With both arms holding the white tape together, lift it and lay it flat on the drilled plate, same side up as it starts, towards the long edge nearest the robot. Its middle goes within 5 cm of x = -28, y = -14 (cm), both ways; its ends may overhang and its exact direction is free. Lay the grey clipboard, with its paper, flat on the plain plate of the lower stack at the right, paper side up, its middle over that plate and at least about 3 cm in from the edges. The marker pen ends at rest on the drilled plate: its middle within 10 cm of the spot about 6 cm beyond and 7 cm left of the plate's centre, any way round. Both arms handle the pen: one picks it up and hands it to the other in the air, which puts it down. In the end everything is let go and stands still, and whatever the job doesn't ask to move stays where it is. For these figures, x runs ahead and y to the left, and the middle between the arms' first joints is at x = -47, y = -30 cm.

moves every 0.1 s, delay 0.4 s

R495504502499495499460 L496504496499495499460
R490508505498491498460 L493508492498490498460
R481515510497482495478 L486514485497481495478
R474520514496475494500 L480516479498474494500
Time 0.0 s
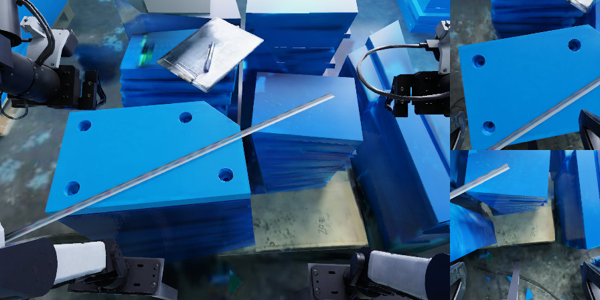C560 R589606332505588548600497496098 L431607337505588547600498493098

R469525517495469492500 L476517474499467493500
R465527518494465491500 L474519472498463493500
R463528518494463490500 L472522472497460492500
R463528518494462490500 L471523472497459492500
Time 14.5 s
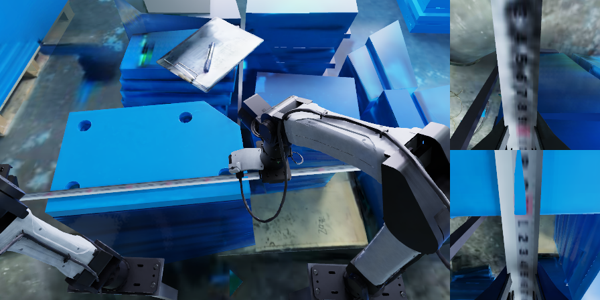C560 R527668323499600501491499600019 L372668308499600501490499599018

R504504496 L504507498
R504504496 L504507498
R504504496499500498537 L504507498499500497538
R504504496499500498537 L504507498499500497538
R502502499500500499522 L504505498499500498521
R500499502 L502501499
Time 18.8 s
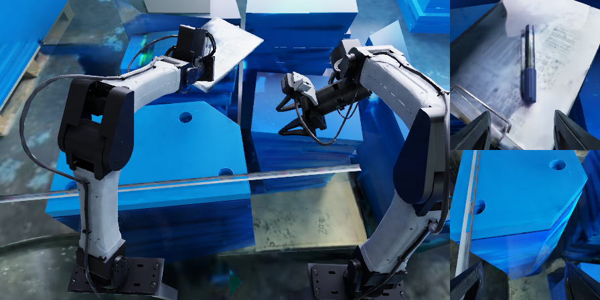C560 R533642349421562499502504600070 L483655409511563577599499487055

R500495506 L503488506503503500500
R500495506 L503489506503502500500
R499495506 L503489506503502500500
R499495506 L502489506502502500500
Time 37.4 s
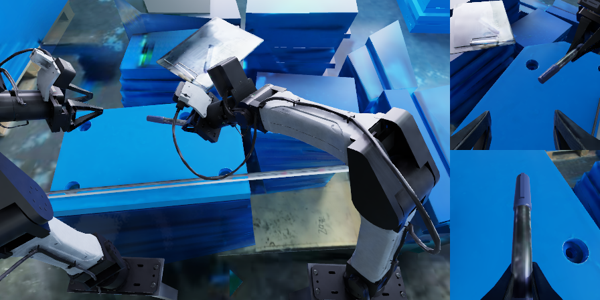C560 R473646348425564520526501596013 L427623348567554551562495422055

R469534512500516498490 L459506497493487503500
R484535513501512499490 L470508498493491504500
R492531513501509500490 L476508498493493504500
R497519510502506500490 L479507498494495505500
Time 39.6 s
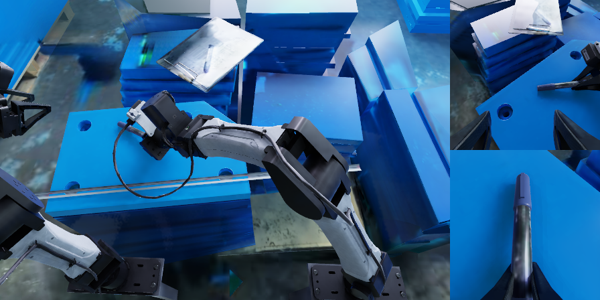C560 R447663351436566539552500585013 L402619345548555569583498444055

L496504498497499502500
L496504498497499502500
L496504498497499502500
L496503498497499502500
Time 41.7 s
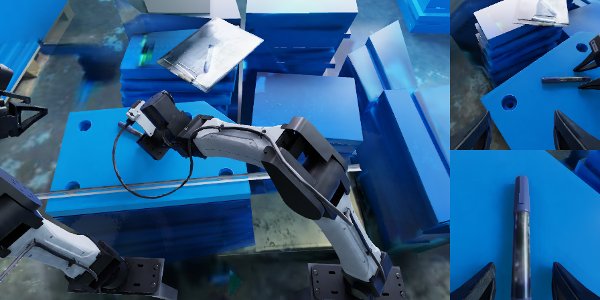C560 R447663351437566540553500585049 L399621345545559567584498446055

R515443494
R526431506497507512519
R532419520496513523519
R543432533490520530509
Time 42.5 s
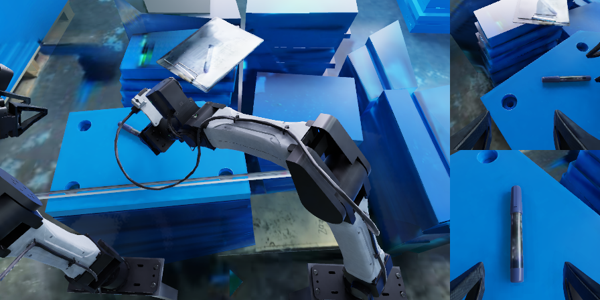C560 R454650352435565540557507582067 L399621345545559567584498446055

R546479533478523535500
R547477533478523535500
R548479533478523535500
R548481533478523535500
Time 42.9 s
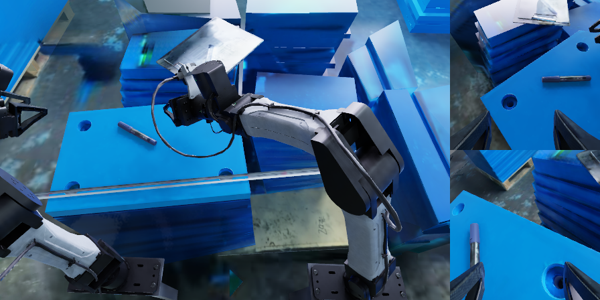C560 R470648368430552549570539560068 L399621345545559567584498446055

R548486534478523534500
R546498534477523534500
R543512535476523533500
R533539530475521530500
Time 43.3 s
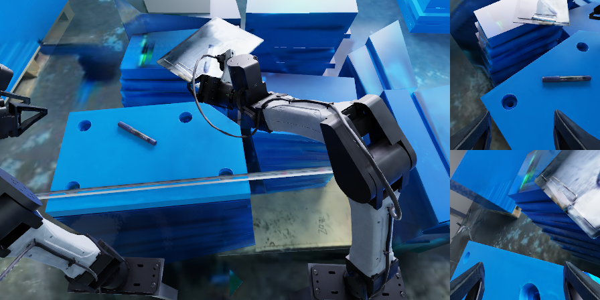C560 R485645382429538560564570531068 L399621345545559567584498446055

R525554526477520527500
R515554517482516521500
R511547511487513516500
R509529508492510511500
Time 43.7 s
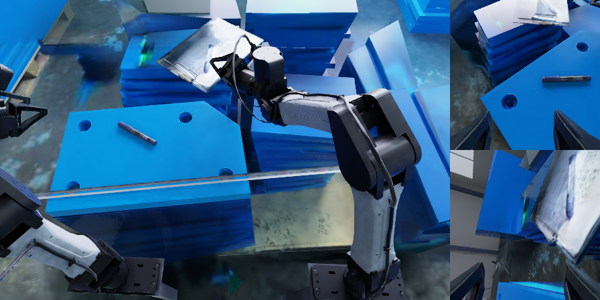C560 R498644395434526570540591504068 L399621345545559567584498446055

R508517505495508508500
R507504504498506505500
R506496503500505503500
R506493503501504502500
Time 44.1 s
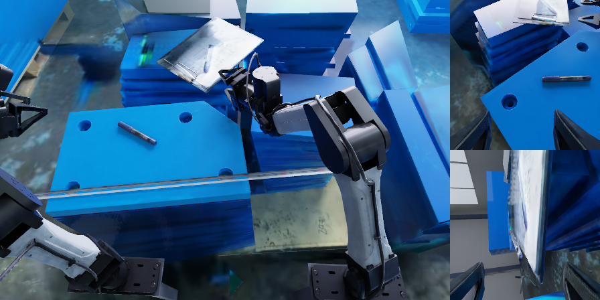C560 R500662400439527574521596483068 L399621345545559567584498446055

R506493503501503502500
R505493502501503502500
R505493502501502502500
R505493502501502502500
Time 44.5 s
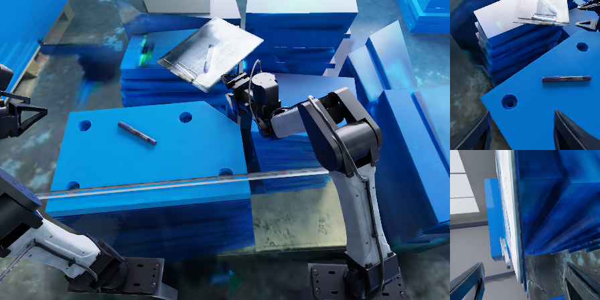C560 R501667400441528576517596478068 L399621345545559567584498446055

R505493502502502501500
R505493502502502501500
R505493502
R505493502
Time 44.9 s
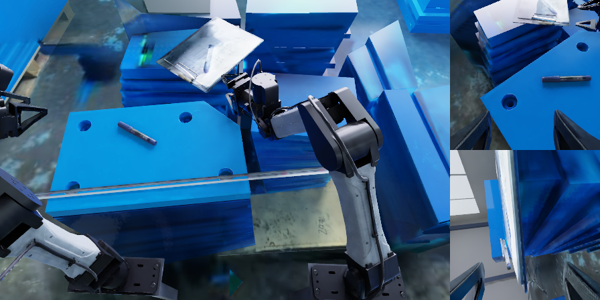C560 R501667401441528576516596478068 L399621345545559567584498446055

R504493502
R504493502
R504494501
R504494501
R504494501
R504494501
R504494501
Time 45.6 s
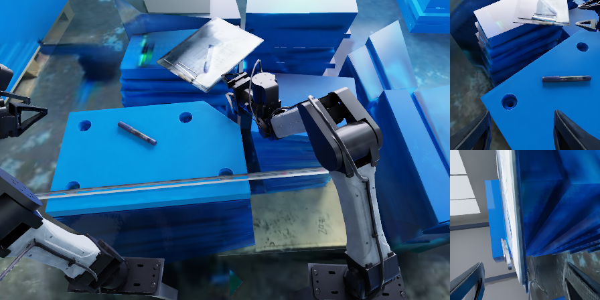C560 R501667401441527576516596478068 L399621345545559567584498446055

R503496500
R502496499
R502497499
R502497499
R501497499
R501497499
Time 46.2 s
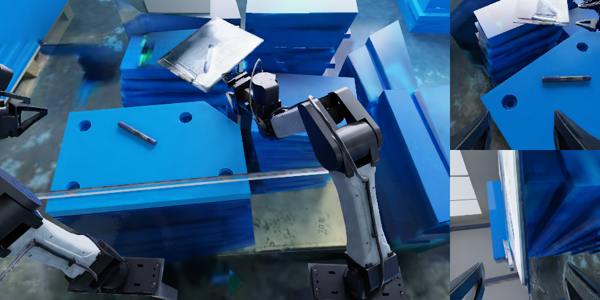C560 R501666401442526577515597479068 L399621345545559567584498446055

R502497499
R501497498
R501497498
R495501507503500503510
R489505515507500506510
R483510524506500506495
R481514527503501504491
R480504524502500503495
R480496520
R484494514
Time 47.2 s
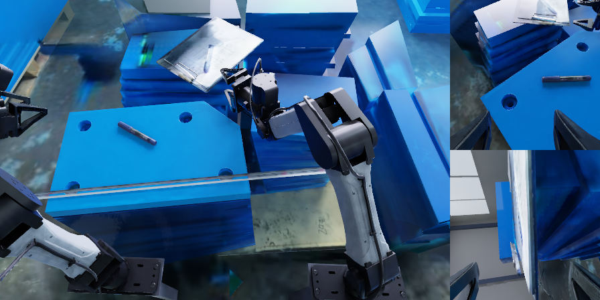C560 R500666404441519579512598485075 L399621345545559567584498446055

R489497509
R493500505
R494501502
R495501501500500500460
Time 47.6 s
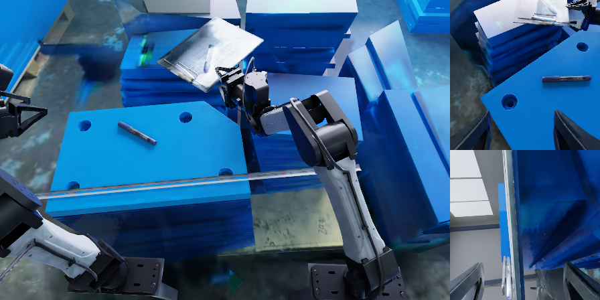C560 R495669412441516579509599486068 L399621345545559567584498446055

R495500501500500500460
R494500501500500500460
R494500501500499500471
R494500501500499500485
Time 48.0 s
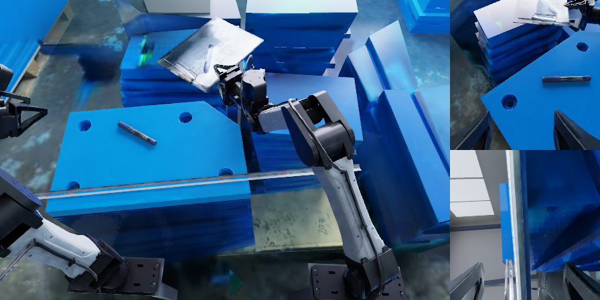C560 R494669413441516580509599487058 L399621345545559567584498446055

R496509499497499499491
R497513498496499499491
R498513498496499499491
R499506497497499500491
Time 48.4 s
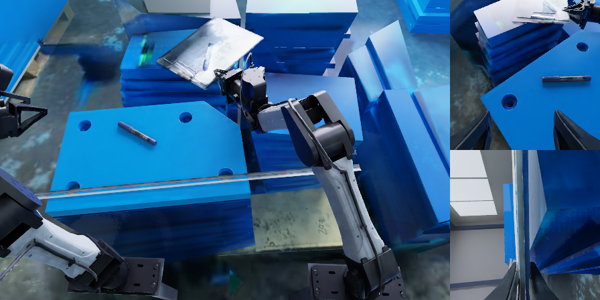C560 R494666414442513580508599490010 L399621345545559567584498446055

R501500497498499501491
R503487495500499502491
R505474493503499504491
R506459491505499505491
R507443491507499507491
R508435493509499508492
R508431495511499508492
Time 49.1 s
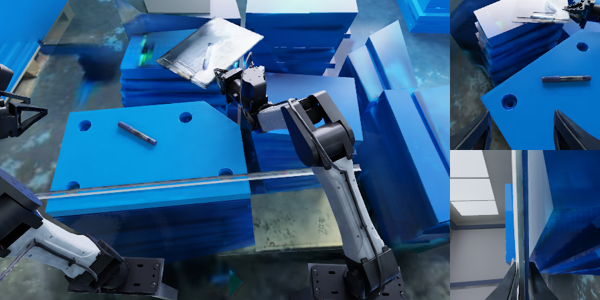C560 R494665414441511580507599491009 L399621345545559567584498446055

R507428498512499507492
R507425500514499507492
R505427501514499506492
R504432501513499505492
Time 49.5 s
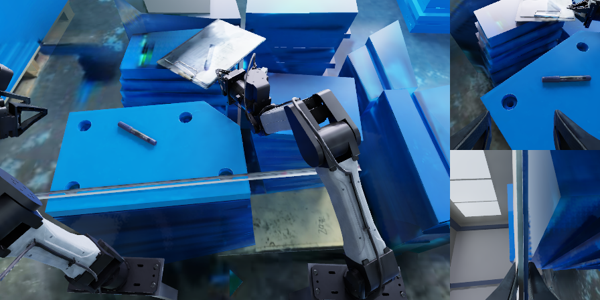C560 R495663411441511580504599490009 L399621345545559567584498446055

R503438500512499504492
R503441500512499504492
R502442500512498504492
R503442500512498504492
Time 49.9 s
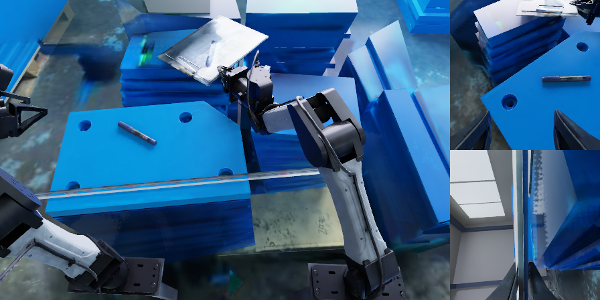C560 R497659411442508581501600491009 L399621345545559567584498446055

R502442500512498504492
R502443500512499504492
R502442500512499504492
R502442500512499504492
R502442500512499504492
R502443500512499504492
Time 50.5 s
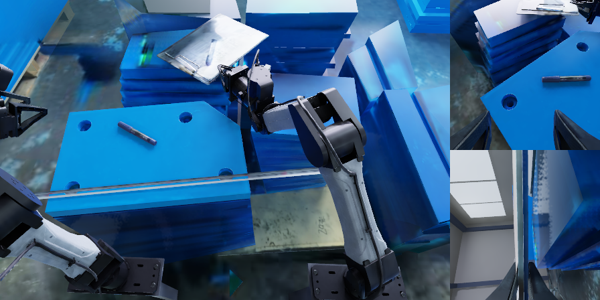C560 R497658411442508581501600491009 L399621345545559567584498446055

R502442500512499504492
R502446500511499503492
R502451500510499503492
R502455499509499502492
R502456500509499502492
R502456500509499502492
R502456500509499502492
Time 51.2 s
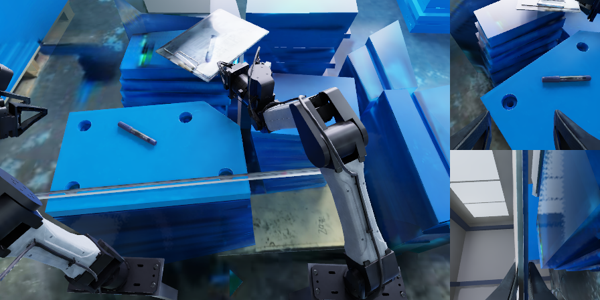C560 R497655411442505581500600494009 L399621345545559567584498446055

R502456499509499502492
R502456500509499502492
R502460500509499502492
R501468499507499502492
R501472499506499501492
R501473499506499501492
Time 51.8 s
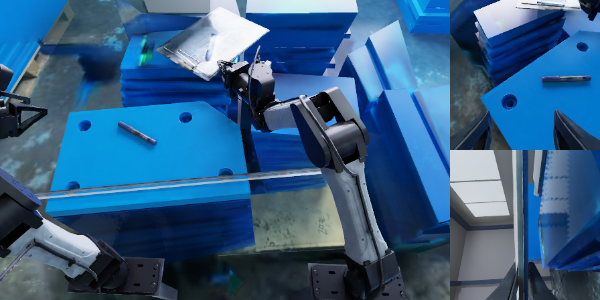C560 R497653411442504581499600495009 L399621345545559567584498446055

R501473499506499501492
R510472496506499501492
R520472494506499501492
R537470489506499501492
R549467487506499501492
R560465483506498501492
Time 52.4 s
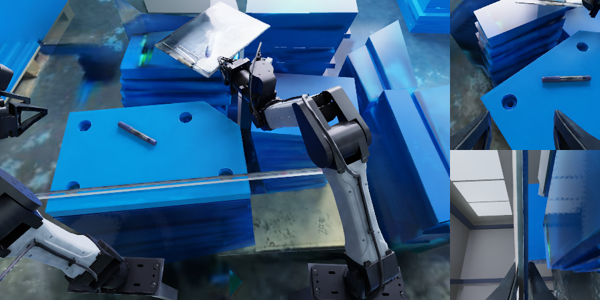C560 R497650411441502581499600496009 L399621345545559567584498446055

R565465480506497501492
R565468477505496500492
R563471476504494500492
R560474474504493500492
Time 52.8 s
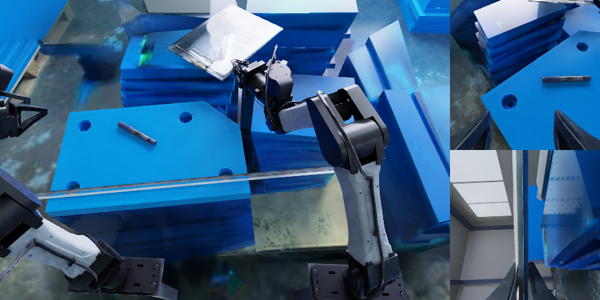C560 R510650407442503581499600496009 L399621345545559567584498446055

R558475473504493500492
R558477472504492499492
R558477472504492499492
R558479472504492499492
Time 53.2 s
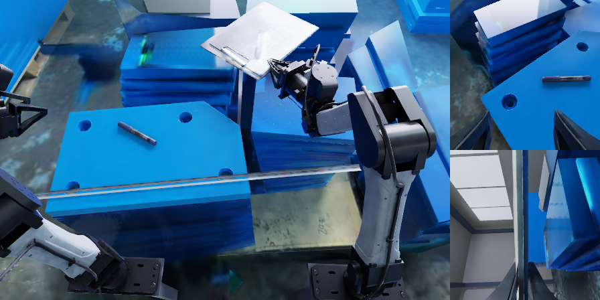C560 R536645402444503583498600496009 L399621345545559567584498446055

R557482472504492499492
R555492471503492499492
R554500470502491498492
R548517471500491498492
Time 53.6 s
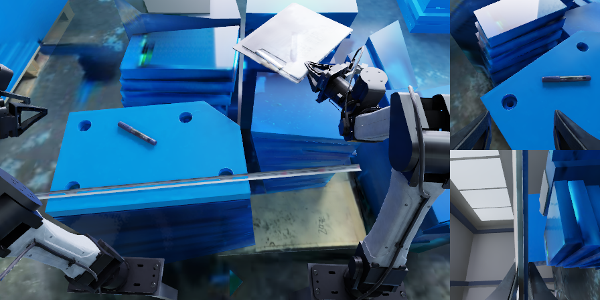C560 R560642395443502582497600495009 L399621345545559567584498446055

R543532473500491497492
R532554477498492498492
R524573481495492499492
R515580484495493499492
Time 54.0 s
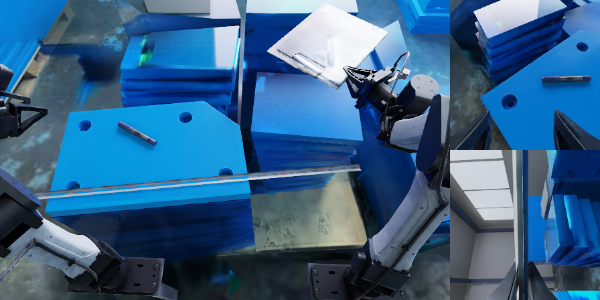C560 R583640388443501582497600497009 L399621345545559567584498446055

R509579487496494498492
R506576490498495496492
R506573492500496495492
R506572493502496494492
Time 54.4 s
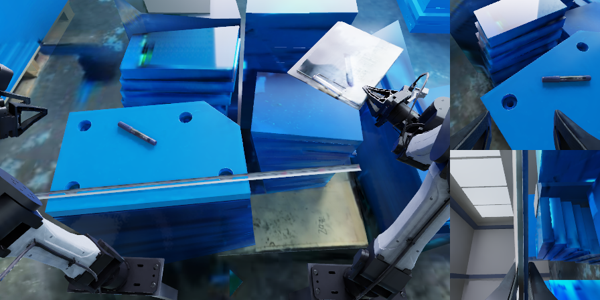C560 R597655381440502580499600496009 L399621345545559567584498446055

R507574492502497495492
R504572493502497496492
R501568493501496497492
R498556494501496498492
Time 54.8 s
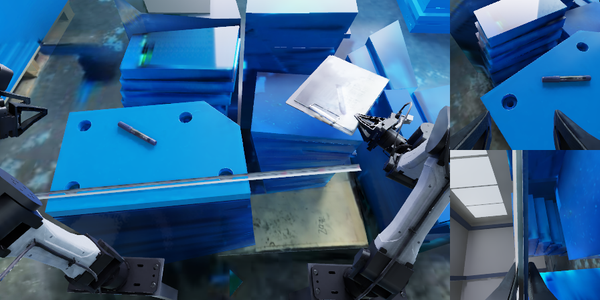C560 R600680377439507579499599490009 L399621345545559567584498446055

R497545495502496498492
R496530495503496498492
R496523495501496500492
R495518494499497501492
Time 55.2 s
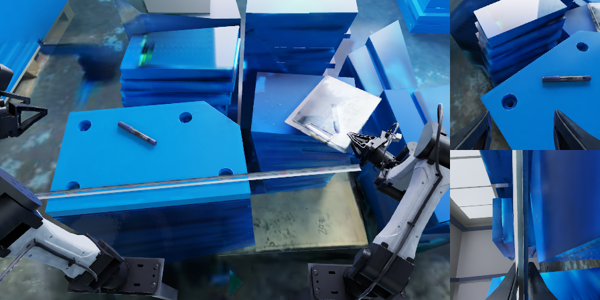C560 R602702376440510579502599489009 L399621345545559567584498446055

R495515493498497502492
R494514492497497502492
R494514492497497502492
R494514493498497503492
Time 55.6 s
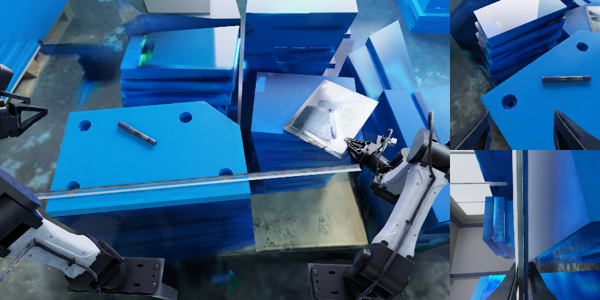C560 R603709377439508579505600493009 L399621345545559567584498446055

R494513493497497503492
R494514492497497503492
R494513492497497503492
R494513493497497503492
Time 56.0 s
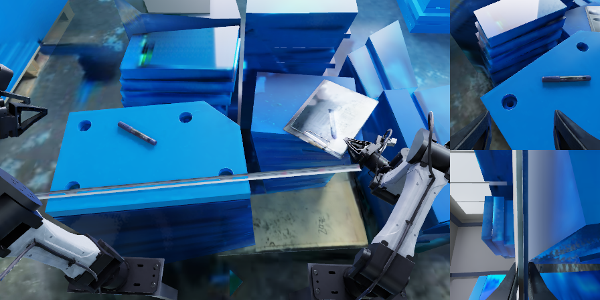C560 R603709377439509579506600494009 L399621345545559567584498446055

R494513492497497503492
R494513492497497503492
R494513492497497503492
R494513492497497503492
R494513492497497503492
R494513493497497503492
R494512493497498502492
R493511493497498502492
R493511493497498502492
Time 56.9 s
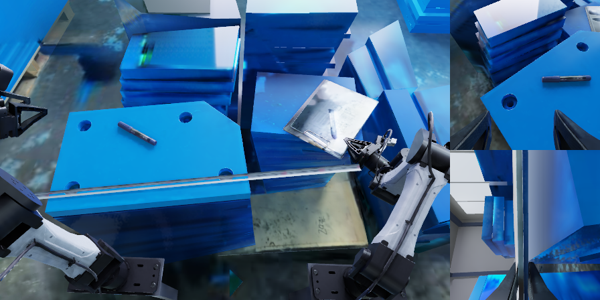C560 R603710377439508579506600494009 L399621345545559567584498446055

R493511493497498502492
R493511493497498502492
R493511493497498502492
R493511493497499502492
R493510493497499502492
R493511493497499502492
R493511493497499502492
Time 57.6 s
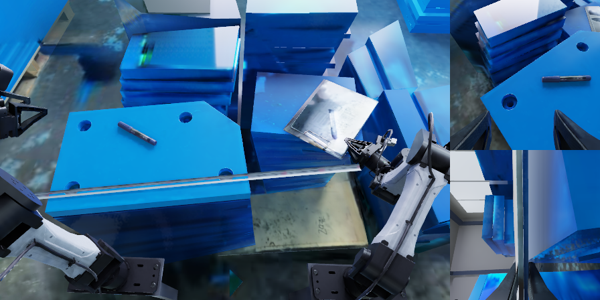C560 R603710377438508578506600494009 L399621345545559567584498446055

R493511493497499502492
R493511493497499502492
R493509493497499502540
R493506493497499502540
R498502492498499501540
R507494495500501499525
R515489489500502498516
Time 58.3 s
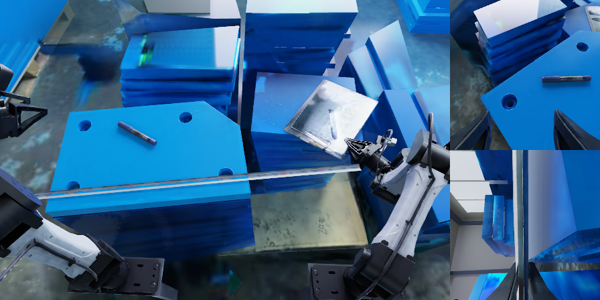C560 R603711376438508578505600494016 L399621345545559567584498446055

R523484485500502497500
R529474485502502495500
R533462489508501490500
R531461493511500487500
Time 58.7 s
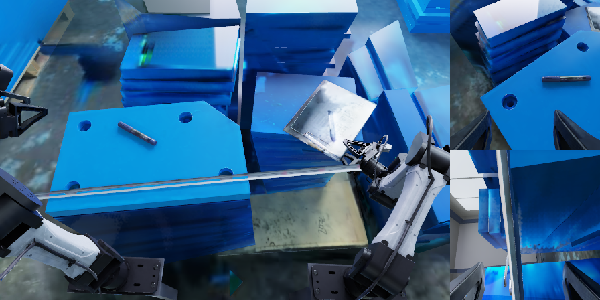C560 R600715371435510575502599489069 L399621345545559567584498446055

R526465493511500486500
R519472497511500486500
R516475500511500486500
R513478504509500489500
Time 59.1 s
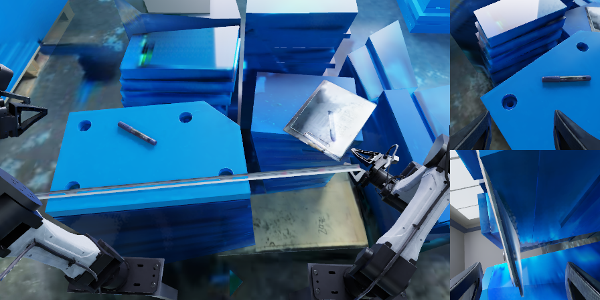C560 R606715363435513575495597478071 L399621345545559567584498446055

R512479507508500490500
R511479508506500492500
R512479509505501493500
R513479510505501493500
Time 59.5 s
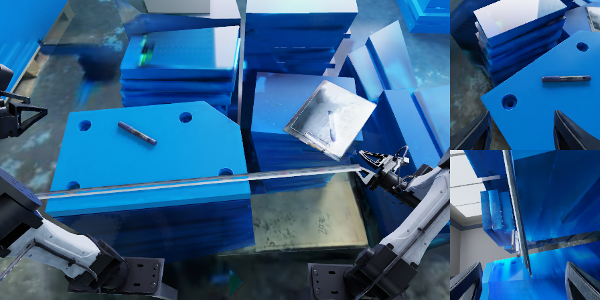C560 R609712359436514575499598482071 L399621345545559567584498446055

R513479510505501494500
R513479510504501495500
R513479510504501495500
R513480510504501495500
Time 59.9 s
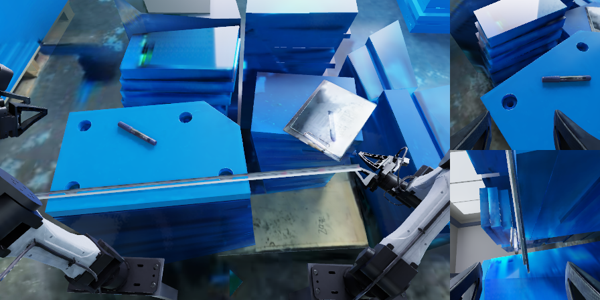C560 R609712358435514575502599484071 L399621345545559567584498446055

R513479510504502495500
R513480510504502495500
R512481509502502497500
R510482508
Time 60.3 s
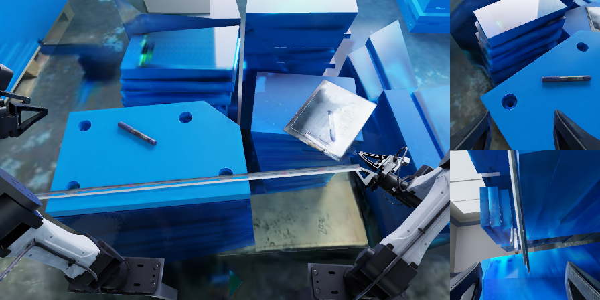C560 R609712358435513575503599485071 L399621345545559567584498446055

R510482507501501497500
R510482507501501497500
R511481509503501495500
R513480511505502494500
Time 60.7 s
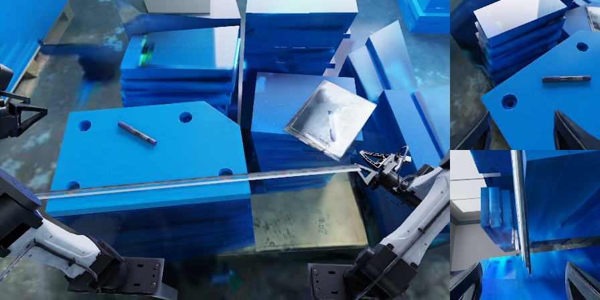C560 R610711359436513576505599487071 L399621345545559567584498446055

R513480511504502494500
R511482508501502497500
R509483507
R510482507501501497500
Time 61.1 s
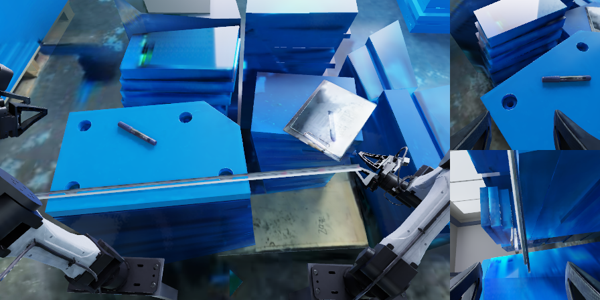C560 R609712358435513575503599486071 L399621345545559567584498446055

R510482508501501497500
R512481509503501495500
R513480510504502494500
R513480511504502494500
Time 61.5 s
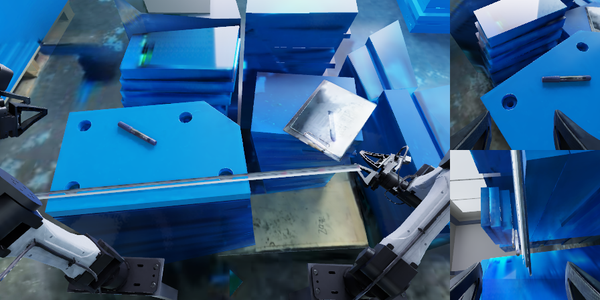C560 R610711359436513575504599486071 L399621345545559567584498446055

R513481510503502496500
R511482508501502497500
R511482508501501497500
R511482508502501497500
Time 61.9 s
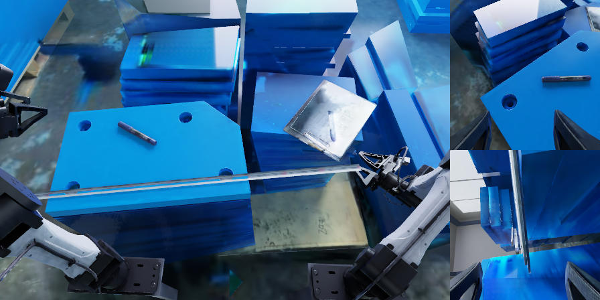C560 R609711359435513575504599486071 L399621345545559567584498446055

R512481510504501495500
R514480511505502494500
R513481510503502495500
R511483508501502497500
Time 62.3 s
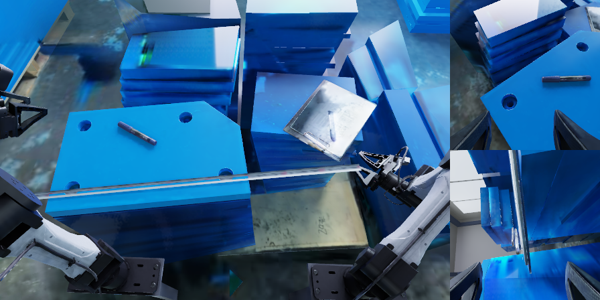C560 R609712358435513575502599484071 L399621345545559567584498446055

R510483508
R511483508501502497500
R511483508501502497500
R511483508502502497500
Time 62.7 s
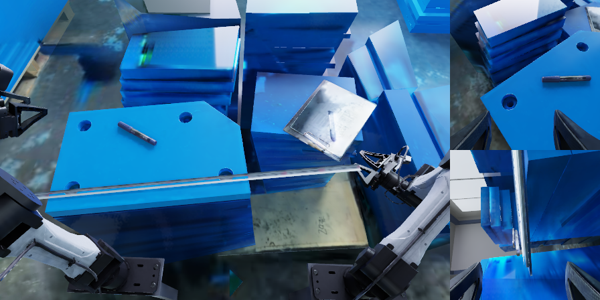C560 R610711359436513575505599487071 L399621345545559567584498446055

R511483508501502497500
R510484507
R510484507
R510483507502501497500
R510483508502501497500
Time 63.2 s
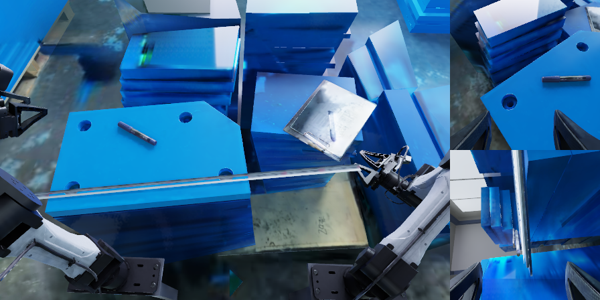C560 R610711359436513575505599487071 L399621345545559567584498446055

R511483508502501496500
R511483509503502496500
R512482510504502494500
R511483508502502497500
